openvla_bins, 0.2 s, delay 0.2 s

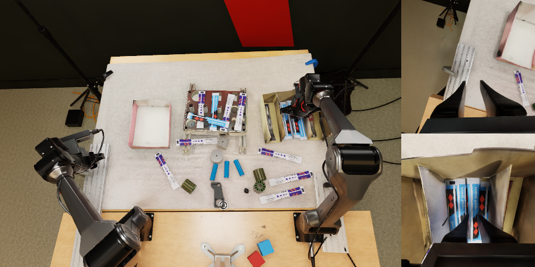R 372 -70 986, 7 24 97, 100 -7 -6, 16. L -378 100 864, -1 8 100, 95 -32 4, 28. Camera 955, -8 -38 -92

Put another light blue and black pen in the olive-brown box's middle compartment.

124 124 104 127 128 127 40 128 128 128 128 128 128 73
